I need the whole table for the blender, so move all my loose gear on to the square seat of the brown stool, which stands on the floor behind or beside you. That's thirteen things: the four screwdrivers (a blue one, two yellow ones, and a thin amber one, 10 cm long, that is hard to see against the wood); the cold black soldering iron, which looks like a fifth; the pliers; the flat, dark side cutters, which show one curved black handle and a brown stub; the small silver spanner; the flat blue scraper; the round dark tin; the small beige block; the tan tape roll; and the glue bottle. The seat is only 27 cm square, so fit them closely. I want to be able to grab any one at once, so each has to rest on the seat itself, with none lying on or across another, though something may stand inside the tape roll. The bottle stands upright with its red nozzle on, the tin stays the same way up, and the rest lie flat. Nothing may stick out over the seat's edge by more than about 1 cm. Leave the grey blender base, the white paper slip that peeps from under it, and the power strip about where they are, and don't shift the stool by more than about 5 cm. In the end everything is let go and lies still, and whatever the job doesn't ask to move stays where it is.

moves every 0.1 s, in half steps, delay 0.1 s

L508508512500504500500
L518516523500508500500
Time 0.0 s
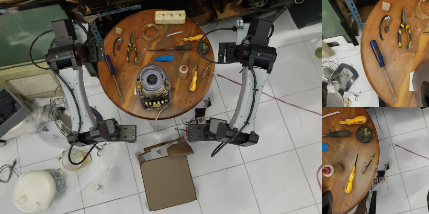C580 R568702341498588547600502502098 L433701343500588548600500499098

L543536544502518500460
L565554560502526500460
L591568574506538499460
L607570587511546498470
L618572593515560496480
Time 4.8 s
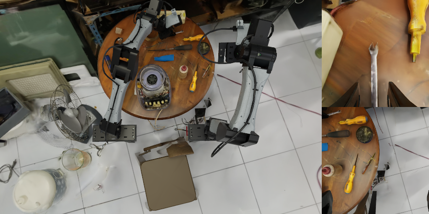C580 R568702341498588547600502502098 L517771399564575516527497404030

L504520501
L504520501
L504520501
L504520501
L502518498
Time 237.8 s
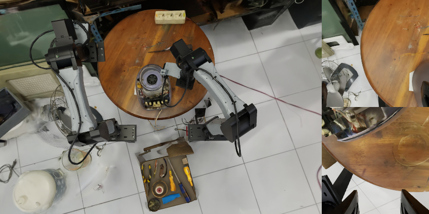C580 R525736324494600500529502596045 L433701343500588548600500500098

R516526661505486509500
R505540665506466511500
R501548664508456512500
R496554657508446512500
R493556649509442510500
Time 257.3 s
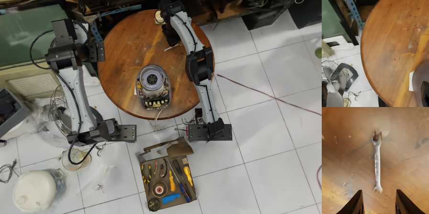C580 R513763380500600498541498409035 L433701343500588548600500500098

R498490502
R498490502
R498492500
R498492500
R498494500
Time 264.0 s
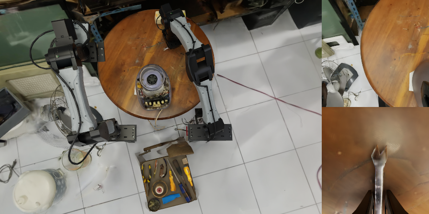C580 R513775381499600500539500408015 L433701343500588548600500500098

R500476498
R500472500
R500466502
R499468508506500501500
R496468513510500502500
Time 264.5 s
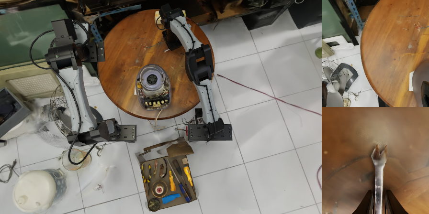C580 R514774378501600494539495408015 L433701343500588548600500500098

R495468519512500502500
R495468519514500502500
R494468521514500502500
R494468521514500502500
R494468521514500502500
R495470519512500502500
R495474517512500502500
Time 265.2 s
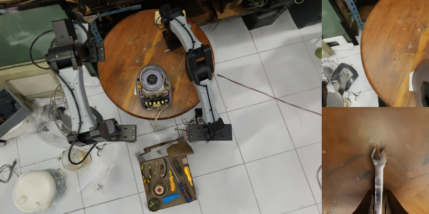C580 R514774378501600494539494408015 L433701343500588548600500500098

R498476514510500502500
R498480510508500501500
R499482506
R499488504
hold
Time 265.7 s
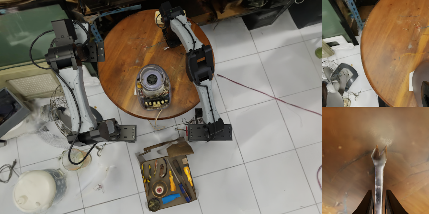C580 R513771381500600499539499408015 L433701343500588548600500500098

R502504498
R500506498
R501506496
R501506496
R501506496
R501504496
R501504496
R503504496
R503504496
R500504498
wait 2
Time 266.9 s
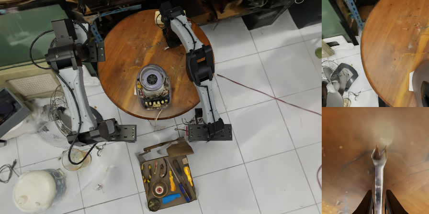C580 R513771380500600499539499408015 L433701343500588548600500500098

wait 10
R500496500
R500492500
R500478500
R500464498502498500500
R505446485
R510434467500498500500
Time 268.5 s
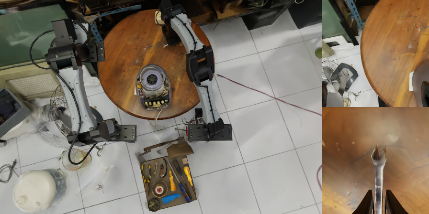C580 R513767382499600502539502408015 L433701343500588548600500500098

R520398442
R527370421506498503500
R539362391
R543368373
R548388360
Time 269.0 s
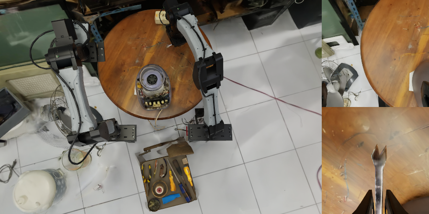C580 R517746371497600506539506408015 L433701343500588548600500500098

R549406352494496497500
R553438341492496497500
R554458335492494497500
R544492335492490497500
R531516341494484497500
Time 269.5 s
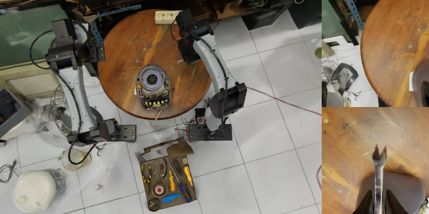C580 R527728342497600507540508409015 L433701343500588548600500500098

R500548344492468497500
R476566350494454497500
R450574360496436497500
R437578368498424500500
R434574375500418500500
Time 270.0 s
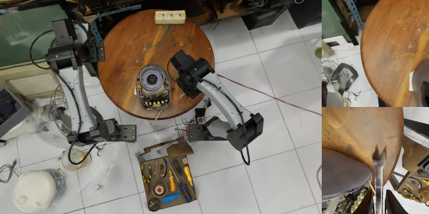C580 R526736308498600502566503425015 L433701343500588548600500500098

R435572378500416500500
R443568377500414500500
R451566378500412500500
R464566374500412500500
R471566371500410502500
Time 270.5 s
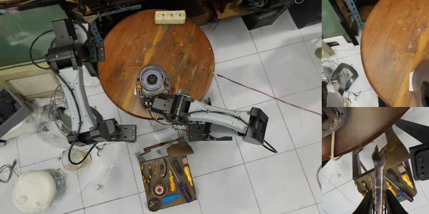C580 R515749280500600499598500479015 L433701343500588548600500500098

R482572365500406502500
R491576363500404502500
R499582358500402502500
R504586355500402502500
R510590354499404504500
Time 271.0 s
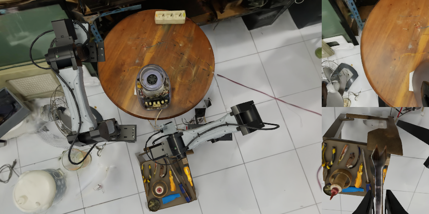C580 R514761251501600500589499545015 L433701343500588548600500500098

R513594352497406504500
R514598354495410505500
R512600354495412505500
R503600348493418505500
R494596341491420507500
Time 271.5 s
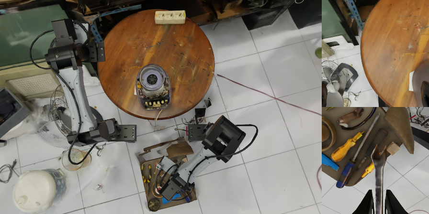C580 R520780223503600503546496589015 L433701343500588548600500500098

R492600343489424506500
R495604349491426505500
R492608363493432503500
R489610370495438503500
R489600399496448501500
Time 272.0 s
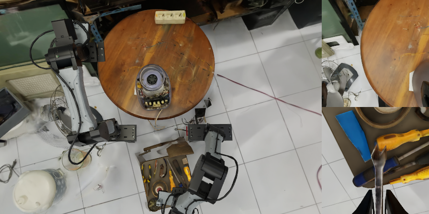C580 R519801192501600500502500600015 L433701343500588548600500500098

R489592421498456500500
R493572456500468500500
R498562477502478498500
R507542497502484498500
R510530502502488498500
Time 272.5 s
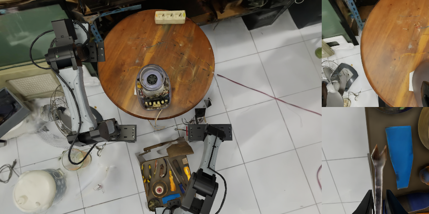C580 R515814178500600498482502598015 L433701343500588548600500500098

R512522504502492498500
R511520506502494498500
R511520506502494498500
R511520506502494498500
R511518508502494498500
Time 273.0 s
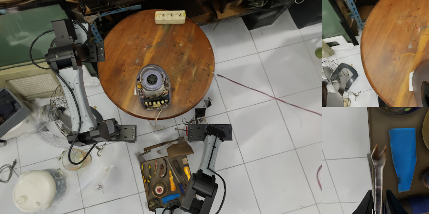C580 R515815178500600498480502598015 L433701343500588548600500500098

R509514508
R505508507
R503504507
R503504507
R503504509
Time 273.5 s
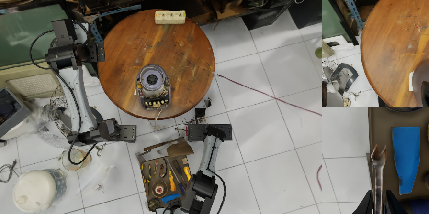C580 R516817178500600498478502597015 L433701343500588548600500500098

R503502507
R501502504
hold
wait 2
R502516498500498500500
R506532499500494500500
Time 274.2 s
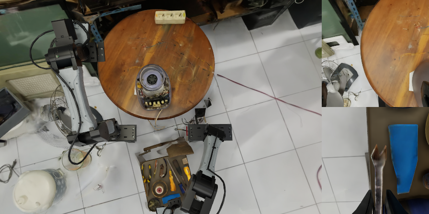C580 R516818179501600499477501597015 L433701343500588548600500500098

R507536497500492500500
R505532495500492500500
R502522488498494502500
R497514481496496501500
R495510479493498503500
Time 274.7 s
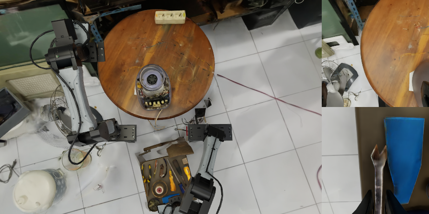C580 R518825181502600502475499597015 L433701343500588548600500500098

R495510479493498503500
R495506481493498503500
R497508483
R497508483
R497506483
